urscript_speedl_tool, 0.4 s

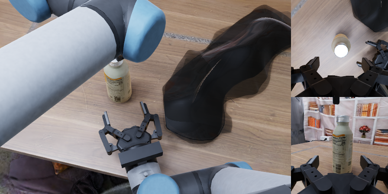R -53 708 351, -30 0 95, 95 0 30, 85. L -80 560 443, 0 100 0, 58 0 -82, 85. Camera 794, 0 88 48, 100 0 0

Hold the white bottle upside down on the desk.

speedl(in_tool([-0.006, 0.022, 0.086, 0.00, 0.00, 0.00]), a=5) # right
rq_move(0) # right
speedl(in_tool([0.016, 0.003, 0.033, 0.00, 0.00, 0.00]), a=5) # left
rq_move(60) # left
